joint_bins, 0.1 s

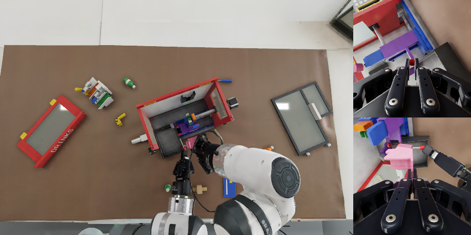R joints 38 -13 -4 -132 19 137 96, 436 -56 216, 14 37 -92, -94 -24 -24, 3. L joints -68 12 2 -138 112 118 -36, 419 -28 78, 96 -10 -26, -19 46 -87, 12. Camera 451 20 890, 14 -2 -99, 0 -100 2

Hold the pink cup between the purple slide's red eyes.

128 131 128 130 128 130 125 1 128 128 128 128 128 128 128 1
